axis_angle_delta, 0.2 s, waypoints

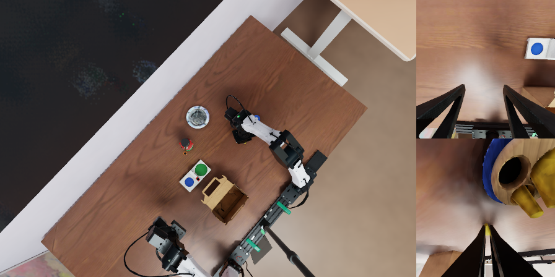R 340 -246 15, -28 14 -95, -49 -87 2, 9. L 328 284 183, 25 1 -97, -1 -100 -1, 62. Camera 358 -5 1345, 10 -9 -99, -75 -66 -1

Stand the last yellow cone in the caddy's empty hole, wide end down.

right position: 0.4 0.4 2.9; rotation: -0.07 -0.96 0.28 5.1; gripper: 0.1
left position: 0.0 0.0 0.0; gripper: 6.1
